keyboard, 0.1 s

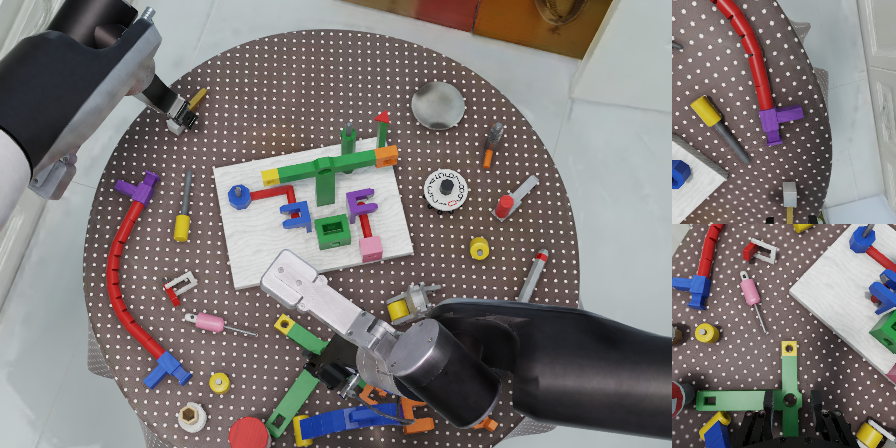R -12 1011 205, -41 86 29, 58 0 82, 35. L -202 1003 484, 10 98 16, -84 0 54, 33. Camera 1075, 0 95 32, 100 0 0

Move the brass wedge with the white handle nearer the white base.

L> f8 w2
